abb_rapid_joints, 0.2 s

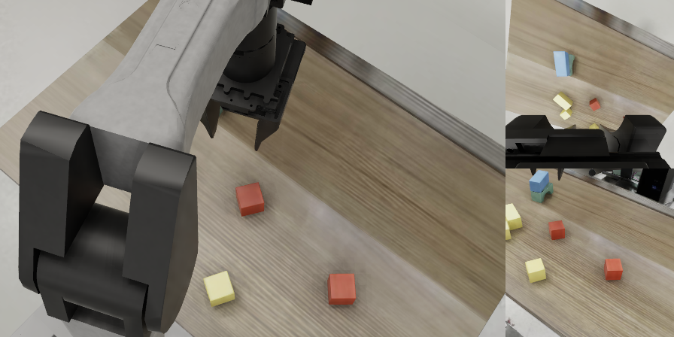R joints 22 106 95 -76 -1 0, 291 120 137, 5 3 -100, 38 -93 -1, 48. Camera 49 -107 750, 33 28 -90, 64 -77 0
MoveAbsJ [22.1,106.1,95.5,-76.1,-0.6,-0.2], vmax, fine, tool0;
g_MoveTo 47.9;

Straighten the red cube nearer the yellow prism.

MoveAbsJ [22.4,108.0,93.9,-76.6,-0.1,-0.3], vmax, fine, tool0;
g_MoveTo 48.9;
